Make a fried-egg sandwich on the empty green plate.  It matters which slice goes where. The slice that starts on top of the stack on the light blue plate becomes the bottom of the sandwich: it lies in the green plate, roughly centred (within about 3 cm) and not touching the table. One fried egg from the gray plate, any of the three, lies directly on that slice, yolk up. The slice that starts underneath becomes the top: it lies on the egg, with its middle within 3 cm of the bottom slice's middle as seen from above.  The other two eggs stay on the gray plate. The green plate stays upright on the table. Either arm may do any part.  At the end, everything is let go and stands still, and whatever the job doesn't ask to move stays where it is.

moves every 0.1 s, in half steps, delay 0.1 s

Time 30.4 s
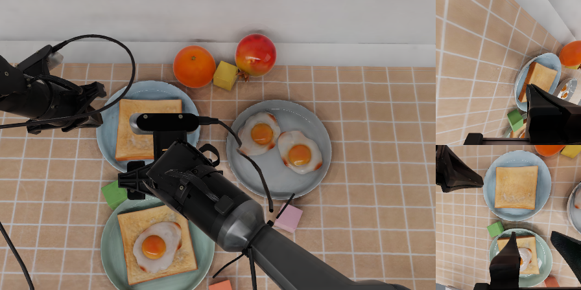C570 R479673295484596525599514509069 L447680324539591516586458529000

R514514583507494518492 L514504503504514502500
R514516577507494516492 L512502501504512502500
R512518569507494514492 L510502499502508502500
R509518560507496512492 L510500499502506502500
R507518552505496512492 L510500499
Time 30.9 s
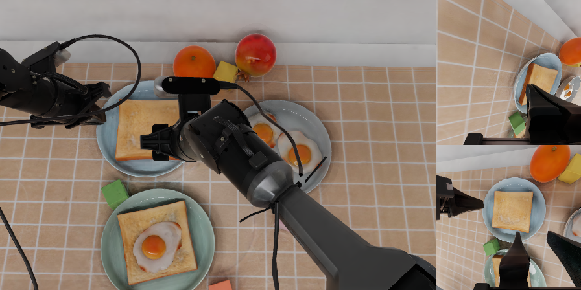C570 R483675311472592528596525514053 L448681325539591516588459523000

R506514542505496510492 L508500500
R504512536504498508492 L508500500
R501514528504498506492 L508500498
R501516524502498506492 L508500498
R501518520502498506492 L508500498
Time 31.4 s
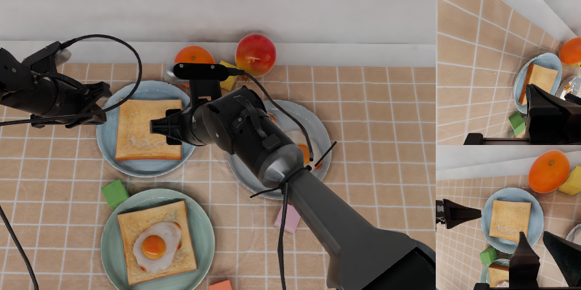C570 R484678318467590529594529516038 L448681325538591516588459522000

R503518520502500506492 L508500498
R503516520502500506492 L508500498
R503518516502500504492 L508500498
R503516512502500502492 L508500498
R500512508502500502492 L504500500
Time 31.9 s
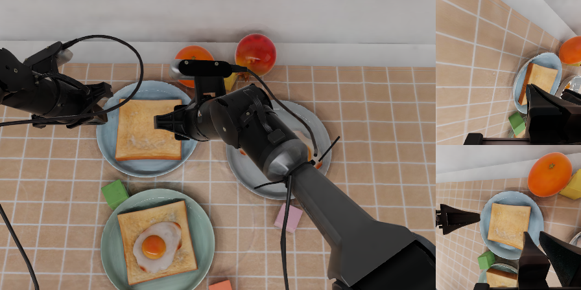C570 R484679321464588530593532518023 L449681325538591516589459521000

R500510506500500502492
R502510504500500500492
R502512504500502500494
R502512504500502500495
R504512504500502500495
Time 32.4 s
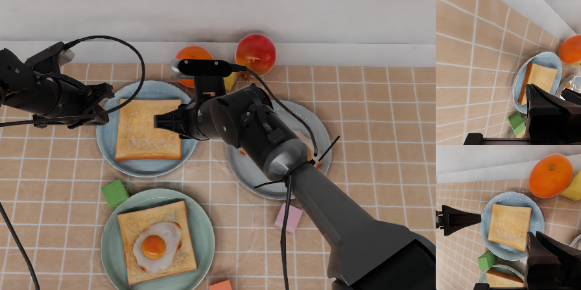C570 R484679321463588531593533518009 L449681325538591515589459521000

R504512504498502500495
R504512504
R504512504
R504510504
R502510502
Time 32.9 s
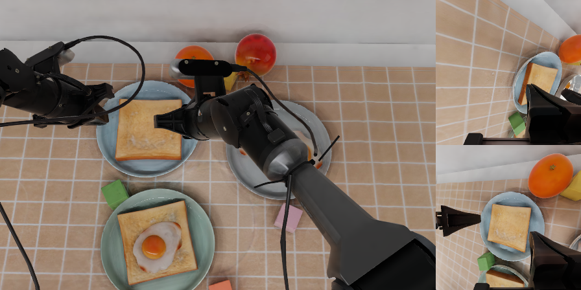C570 R484680321463588531593533518000 L449681325538591515589459521000

R502508502
R502508504
R502508502
R502508502
R502508502
R502508502
R502508502
R502508502
R502506502
R502504502
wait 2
R500506502 L500506498
R502510500 L500512496
R502514500 L500518494
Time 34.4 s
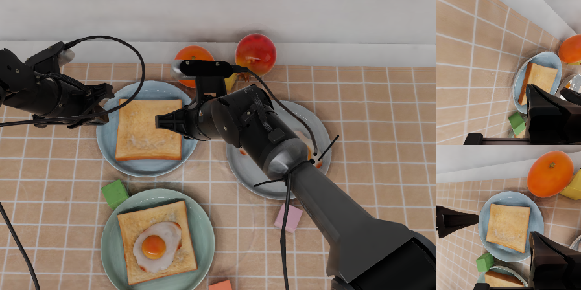C570 R484681321463588530593533517000 L449681325538591515589459520000

R502516500 L500522492
R504516498 L500522494
R504520498 L502520496
R504522498 L502520498
R502524498 L504522500
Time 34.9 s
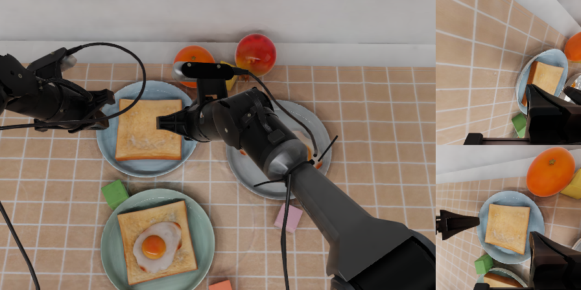C570 R484682321463588530593533517000 L449684324538591514590460519000

R502526498 L504524500
R502524498 L504522498
R502524498 L504522498
R502524498 L502520498
R502524498 L502522500
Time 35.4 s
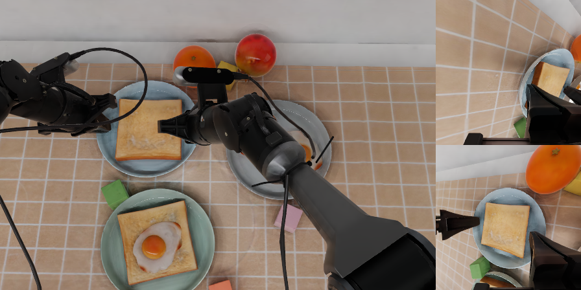C570 R484686321463588530593533517000 L449688324538591514590460519000

R502526498 L502524498
R502520498 L502518498
R502520498 L502518498
R502520498 L502518498
R502524498 L502522498
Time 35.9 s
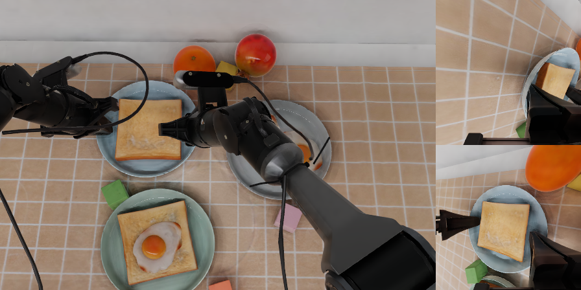C570 R484689321463588531593533517000 L449690324538591515590460519000

R500500500500500500500 L500500500500500500500
R500500500 L500500500
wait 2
R492502496 L512504499498496498500
R482504493498496496500 L526506499496494498500
R467502490500494500500 L538506494496498496500
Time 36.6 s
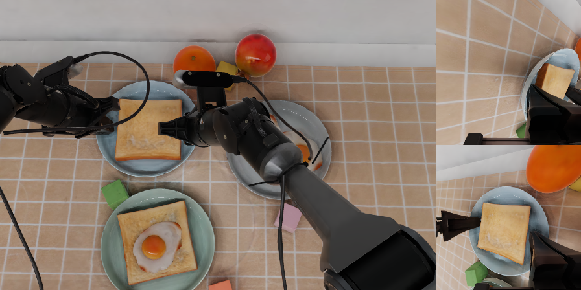C570 R484689322462587531593534516000 L450690324539591515589459518000

R455502484504492502500 L544504492496500494500
R453500484504492502500 L538506492
R455500486506494504500 L536506490
R459488486504494504500 L534498490
R459480484504494504500 L534492490
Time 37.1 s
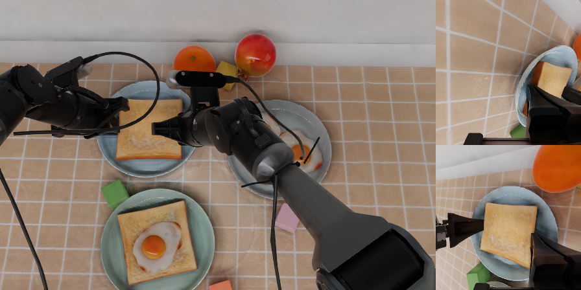C570 R481690322462587531592534517000 L454690324539591514589459519000

R459444482504494504500 L534460492
R461408482502492504500 L532428492498502494500
R459392480504492504500 L532410492498502494500
R459388480504492506500 L532404492500502494500
R459416480506492508500 L530434492500500492500
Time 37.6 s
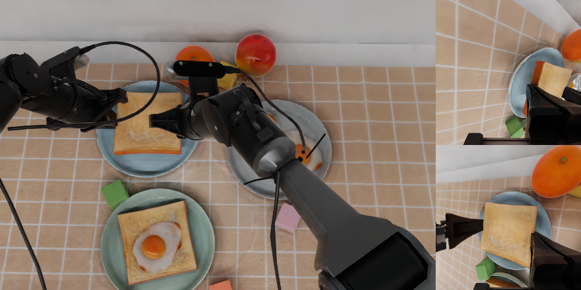C570 R481684323464588530593533516000 L454684325538591514590460519000

R457446478506492508500 L530464490498500492500
R457464480506492508500 L530482490498500492500
R457468480504494508500 L530486490498500492500
R457468480504492508500 L530486492498500492500
R457470480506492508500 L530486492498500492500
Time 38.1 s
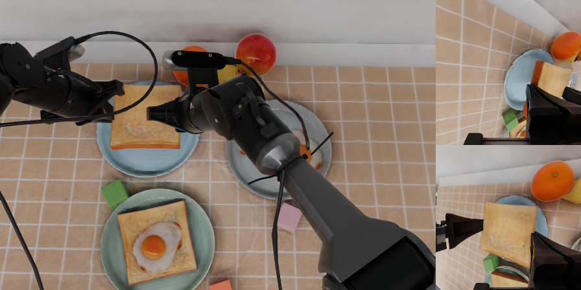C570 R482677323464588530593533516000 L454677325538591515590460518000

R457470482506492508500 L530486492498500494500
R457470482506492508500 L530486492498500494500
R460468458506490508500 L532486466498496492500
R462468434506486508500 L533486440500494492500
R465470416506484508500 L536488418500492494500
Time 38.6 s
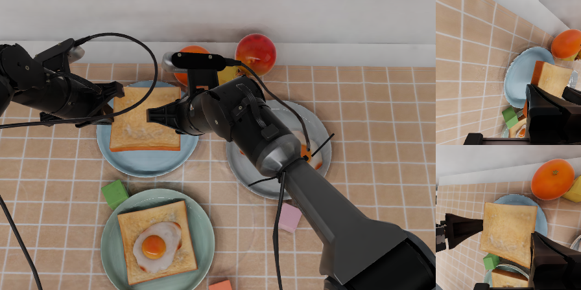C570 R482677322464588529593533516000 L454677324538591514590460519000

R467470410509484510500 L537488414502488492500
R467472410509484510500 L537490414502486492500
R467472408509482510500 L535490414502486492500
R467474408509482510500 L536490416504484492500
R467474410509482512500 L534490420504486492500
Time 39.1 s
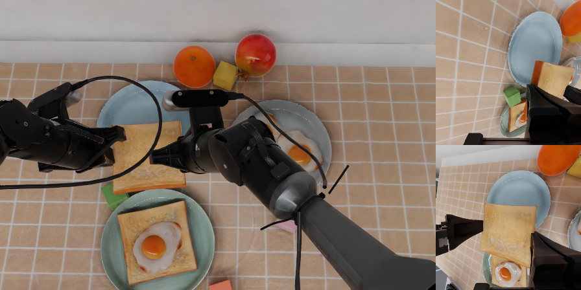C570 R484676304462589526592532523000 L456676304536592516589461524000

R467476408509482512500 L534492420503484490500
R469478404509482512500 L534494418503484490500
R467478408509484512500 L532494426506482492500
R469484408509484512500 L530496426506482492500
R469488406509482512500 L530498428508480492500
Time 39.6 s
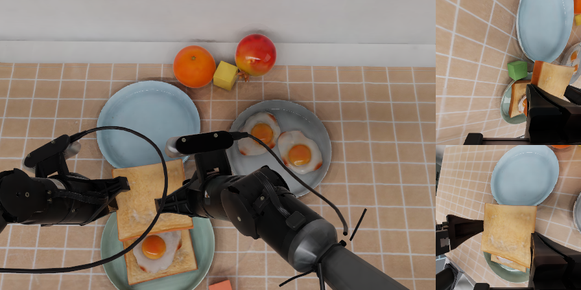C570 R486677288460588524590532530000 L458677285535592519587460530000

R466484422509484512500 L525496449508484492500
R465490436509486510500 L524502467508486492500
R463496446509488510500 L523506481510488491500
R470498462507490510500 L518508491508490492500
R477496473506492508500 L512506501506490494500
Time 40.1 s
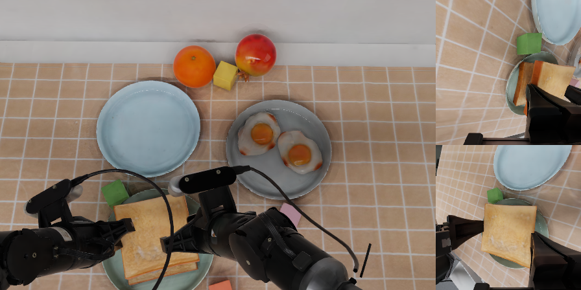C570 R487680277459588522588532535000 L460681272534592521585461535000

R493496486504494506500 L500504504506492496500
R510502493502498502500 L490508503504492498500
R522500495 L478506499502492498500
R534496502 L466502496500492500500
R540482508 L458490494
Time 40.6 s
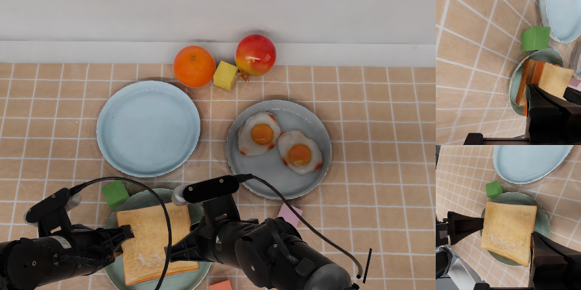C570 R488682275458588521587533536000 L460683271535591522584459536000

R543472510 L455480488
R542450506502498500520 L455458482498500500520
R544434502500498498520 L455442478498502500520
R542420498498498498540 L459426480498502500540
R536410502500498498540 L463416488498500500540
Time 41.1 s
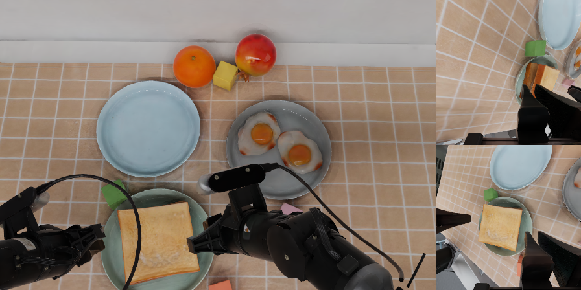C570 R497674277457587522587534536026 L451675270535591524583459537025

R522436503502498498540 L476442491498498500540
R514466499502498498540 L485472491496496500540
R508488498502498498531 L494494494498496500531
R506492498502498498515 L496498498498496500514
R504492500 L496498500
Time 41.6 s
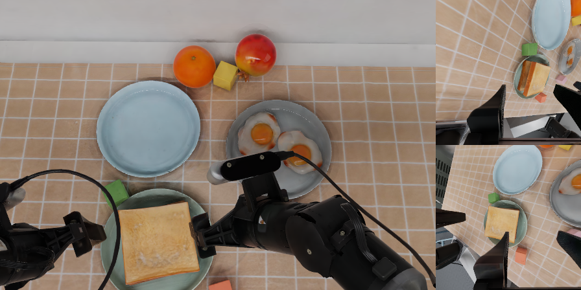C570 R500665278457588521587534535095 L447666269534591523584459537094

R504492500 L498498500
R502492500 L498498498
R502490500
R502490500
R502492500
R502492500
R502490500
R502492500
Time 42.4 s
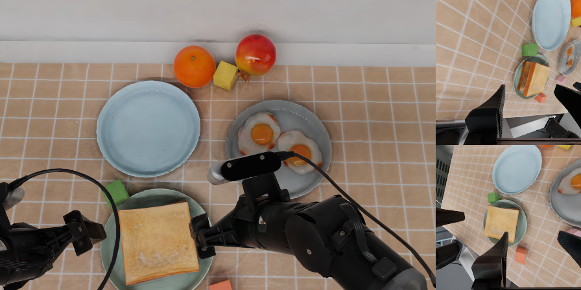C570 R500665278457588521587534535096 L447666269534591523583459537095

R502492500
R502490500
R502490500
R502492500
R502492500
R502492500
R502490500
R502492500
R502492500
R502492500
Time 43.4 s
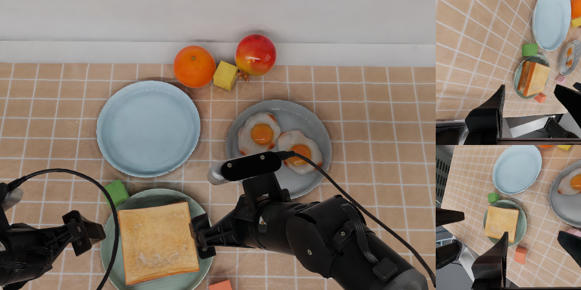C570 R500665278457588522587534536096 L447666269534591523583459538095

R502494500
R502494500
R502494500
R502494500
R502494500
R502496500
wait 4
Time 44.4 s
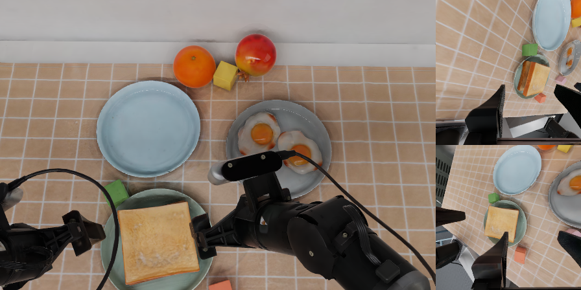C570 R501664278457588522587533536096 L447666269534591523583459538095

hold
hold
hold
hold
hold
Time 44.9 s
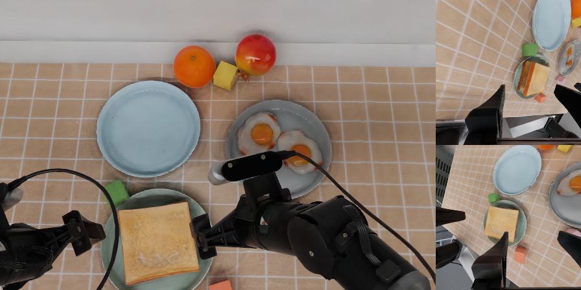C570 R501664278457588522587533536096 L447666269534591523583459538095

done
